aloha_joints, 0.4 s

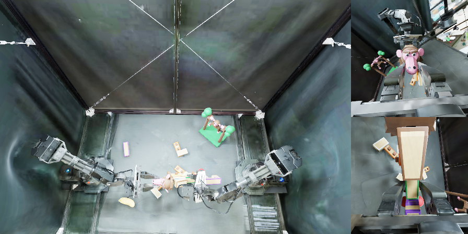R joints 27 -4 27 -51 57 48, -45 -73 171, 46 54 -71, 86 -8 50, 31. L joints -23 -21 59 -38 -37 61, -69 83 235, -3 -99 -11, -86 8 -51, 29. Camera -223 8 1241, 45 -1 -89, 1 -100 2
[-0.394, -0.372, 1.025, -0.662, -0.647, 1.061, 0.47, 0.464, -0.068, 0.472, -0.892, 1.003, 0.845, 0.50]

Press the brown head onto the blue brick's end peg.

[-0.378, -0.350, 1.016, -0.648, -0.646, 1.036, 0.00, 0.464, -0.068, 0.472, -0.892, 1.003, 0.845, 0.00]
